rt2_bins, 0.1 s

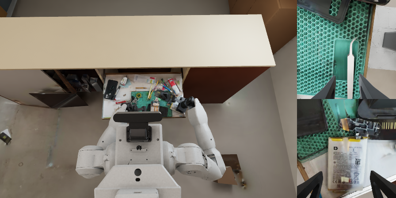R 399 -283 46, 14 32 -94, 91 -42 -1, 66. L 350 53 34, 3 -26 -97, -100 -9 -1, 32. Camera 1 -36 1404, 32 -1 -95, -2 -100 0

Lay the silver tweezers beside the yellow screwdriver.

0 128 128 128 128 128 128 17 127 127 126 128 128 127 161
